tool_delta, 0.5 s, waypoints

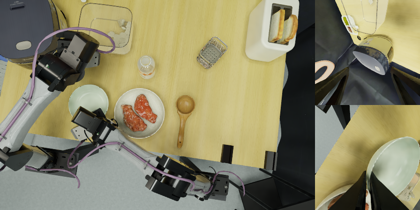R -237 979 33, -34 92 18, -43 -32 84, 7. L -293 777 262, -39 70 60, -21 57 -80, 89. Camera 1052, 0 100 10, 100 0 0

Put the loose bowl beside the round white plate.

R518507513503506494493 L500500500500500500501
